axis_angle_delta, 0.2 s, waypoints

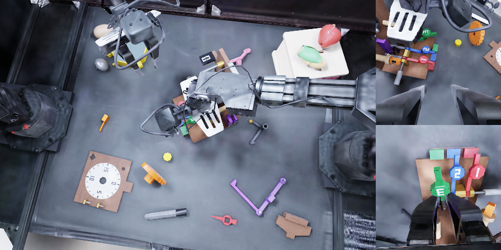R 53 -26 73, 2 1 -100, 84 54 2, 7. L 127 121 182, -50 -37 -78, -68 73 9, 33. Camera -128 -18 718, 23 4 -97, 13 -99 -1

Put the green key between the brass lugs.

right position: -0.4 -0.1 -0.1; rotation: -0.36 -0.35 0.86 0.2; gripper: 0.0
left position: 3.1 -3.3 -4.0; rotation: -0.27 0.93 -0.26 9.4; gripper: 3.5
